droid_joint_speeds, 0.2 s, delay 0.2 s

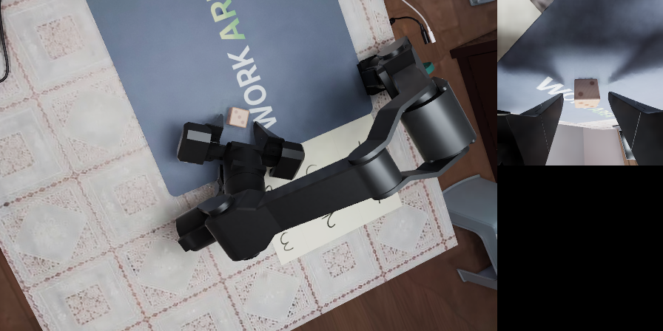R joints 11 121 79 -78 25 -38, 278 -20 32, -35 -51 -79, 83 -56 0, 55. Camera 427 -85 748, -18 18 -97, -89 38 24

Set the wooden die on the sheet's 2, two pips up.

[0.00, 0.00, 0.01, 0.00, 0.00, 0.00, 0.58]
